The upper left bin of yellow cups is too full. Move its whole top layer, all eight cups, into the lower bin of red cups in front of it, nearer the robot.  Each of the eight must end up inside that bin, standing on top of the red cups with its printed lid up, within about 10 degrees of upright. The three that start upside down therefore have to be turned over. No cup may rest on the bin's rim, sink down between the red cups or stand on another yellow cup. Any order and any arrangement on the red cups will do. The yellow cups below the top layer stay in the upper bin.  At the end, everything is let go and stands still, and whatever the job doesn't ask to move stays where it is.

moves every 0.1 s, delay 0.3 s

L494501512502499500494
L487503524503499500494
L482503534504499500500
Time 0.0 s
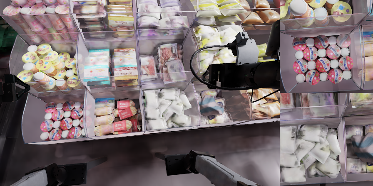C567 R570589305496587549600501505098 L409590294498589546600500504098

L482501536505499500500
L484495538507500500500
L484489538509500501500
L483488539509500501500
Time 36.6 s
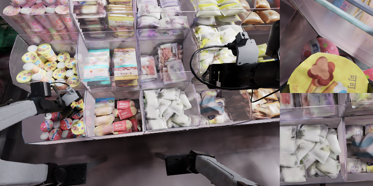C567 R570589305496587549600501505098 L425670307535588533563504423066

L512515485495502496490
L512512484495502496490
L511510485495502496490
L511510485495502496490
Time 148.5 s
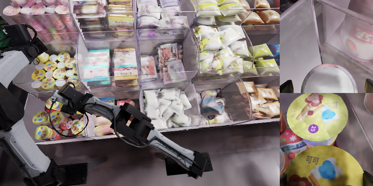C567 R406673308426566514518500598066 L367638373446558560575500567068

hold
hold
hold
hold
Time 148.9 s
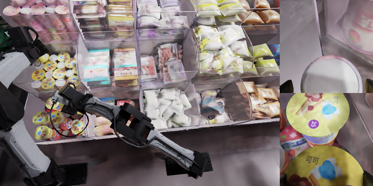C567 R407674308426566514518500598066 L367639372446559560575501567068

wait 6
R499499501501500501517 L500499500501501500467
R499498501501500501517 L500499500501501500467
R499498501501500501512 L500499500500501500484
L500499499499501500490
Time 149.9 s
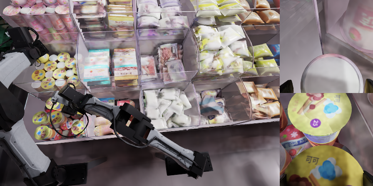C567 R407674307427567513518500598068 L367639372446559560575501567059

L500499500500501500490
L500499500500500500490
R500496501 L503485495
R499493501 L506471490500501500490
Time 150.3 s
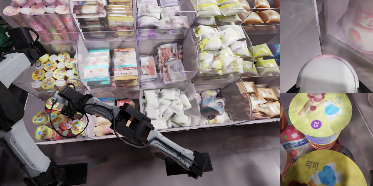C567 R406674307426566514518500598081 L367640373446559560575501567046

R499493501 L506470491
R498486502 L507458490503507500490
R496479502 L509448488504512501490
R495478502 L508448489504513501490
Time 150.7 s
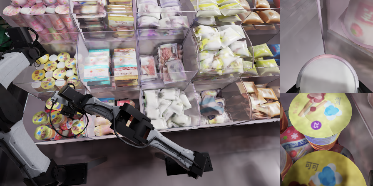C567 R406674307426566514518500598081 L368639370446561558575502566046

R495469500 L507444492505516501490
R495462498 L509449492504521501490
R497450494 L514452491504524500490
R496434492502500504500 L518450491504526500490
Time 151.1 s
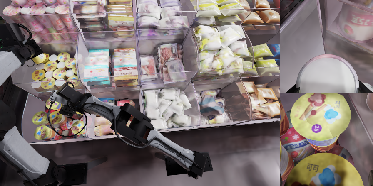C567 R406672307427567513518501598081 L370628366454561564582501558046

R501421490502500507500 L530445484508519493490
R498425495503500509500 L526454488508512494490
R504425495502501509500 L532450483511506488490
R513439496499500510500 L533456479511502484490
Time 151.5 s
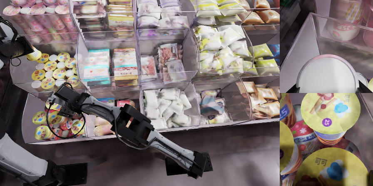C567 R407670304430571510517503598081 L372620363468563571591499542046

R520448496496500511500 L536460474511500480490
R519453498495500510500 L529463479511499482490
R520453501493499512500 L529468479511499480490
R522452507492499516500 L531475477511499477490
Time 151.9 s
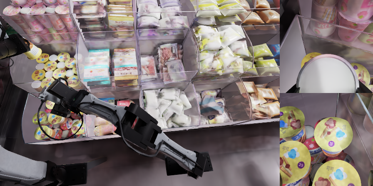C567 R408654302425565512517502598081 L380610356479561576593487535046

R525453509491499517500 L532479476512499474490
R526454508489498517500 L531477478513498473490
R525454505489497517500 L531479479513498473490
R525455503489496518500 L530482480513499473490
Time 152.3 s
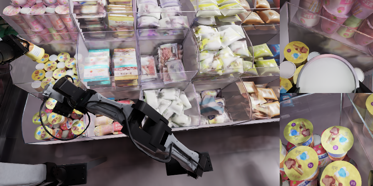C567 R412646302417556509517509598081 L388605348489559580588467535046

R526455503489496518500 L529486481512499472490
R527456503488496517500 L528488481511499472490
R528456504488496516500 L527489481511499471490
R528456504488496517500 L526489480511499471490
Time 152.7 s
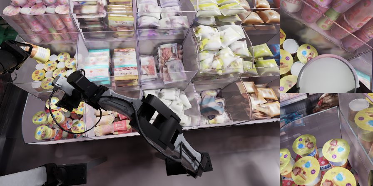C567 R419637306408538504513521597081 L398603340502549587574441531046

R529455505489496517500 L526490480511499471490
R530457506488496516500 L526491480510499471490
R530457507488496515500 L526491480509499471490
R531457508488496515500 L527491481509499471490
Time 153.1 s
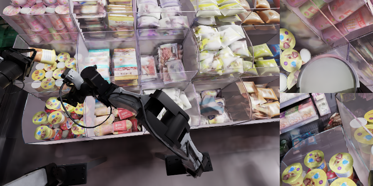C567 R424630309403522501508531595081 L404603335511539591558423526046

R532456509488496515500 L527491481509500471490
R532457511487496515500 L529492481508501471490
R533457513487496514500 L529493480508501470490
R533460514487496513500 L528492481508501471490
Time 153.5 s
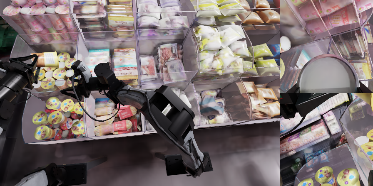C567 R431621313400504498500539592081 L409603329516525596536409518045

R525474509488497507500 L520492487505500478490
R522480509489497505500 L516493489504499480490
R520480508491497506500 L514491490505499482490
R521479510492498506500 L513492489505499483490
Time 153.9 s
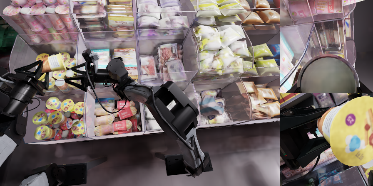C567 R439608318401485497490545589081 L418603322521512597512401509045

R517486511492499504500 L509492492504499486490
R515488509494499503500 L508491493504498487490
R513488507495499503500 L508490493504498488490
R512490507496499502500 L507489493504499489490
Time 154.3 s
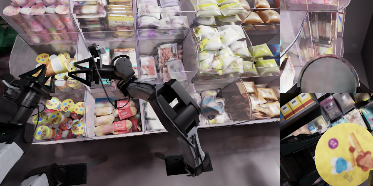C567 R444602320403477495484550585081 L422604319522505597496400506045

R511490508497500502500 L505489494504499490490
R511489507498500502500 L505489495504499491490
R511488507498500503500 L507490494504499492490
R511488507498500503500 L507489494505499492490
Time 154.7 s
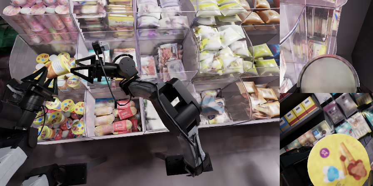C567 R446600321404473495481554582081 L424603317522501598487401504045

R510490507 L504490495504499493490
R508493507 L502491498503499495490
R507493506 L501491499503499496490
R506493505 L502491499503499497490
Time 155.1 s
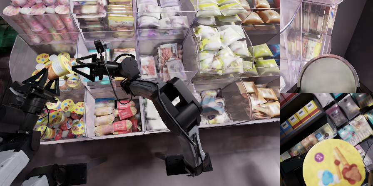C567 R448598322405470495479555581081 L426603315521497598480402501045

R506493505 L502492499502500498490
R506494505 L502492499
R505493504 L502492499
R503493502 L501494500
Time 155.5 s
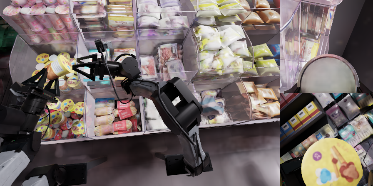C567 R448598322405470496479556580081 L426602315520496598478402500045

R501493500 L501496500
R501494499 L500496500
R501495499 L500496500
R501496499 L500497501
